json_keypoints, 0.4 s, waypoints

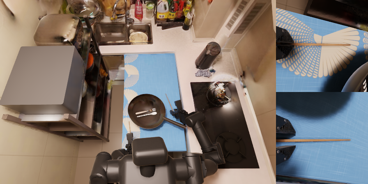R 448 -277 16, 46 15 -87, 30 -95 0, 28. L 182 102 17, 43 6 -90, 13 -99 0, 5. Camera 49 36 1350, 40 1 -92, 0 -100 -1
{"right": {"points": [392.6, -294.8, 121.4, 440.8, -254.0, 16.4, 455.3, -300.3, 16.3]}, "left": {"points": [131.4, 94.8, 125.5, 184.2, 89.1, 17.2, 180.8, 114.1, 17.1]}}

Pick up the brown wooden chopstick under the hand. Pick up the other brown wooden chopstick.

{"right": {"points": [390.9, -295.5, 120.0, 441.7, -268.7, 14.2, 447.8, -287.7, 14.2]}, "left": {"points": [131.5, 94.8, 125.6, 183.9, 91.8, 17.2, 181.2, 111.6, 17.2]}}
